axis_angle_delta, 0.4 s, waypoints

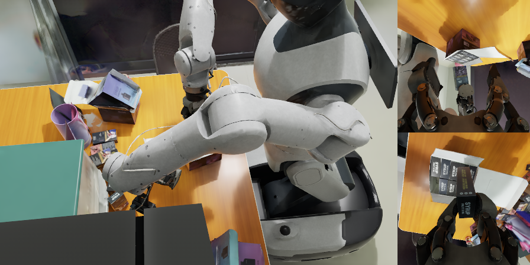R 310 2 225, 2 25 -97, 87 48 14, 26. L 423 164 211, -29 -41 -86, 84 -54 -3, 81. Camera 353 634 1155, -4 -54 -84, -99 10 -1

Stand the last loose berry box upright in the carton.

right position: -2.9 -4.0 -2.0; rotation: -0.43 0.78 -0.45 20.9; gripper: 0.0
left position: 0.0 0.0 0.0; gripper: 8.2
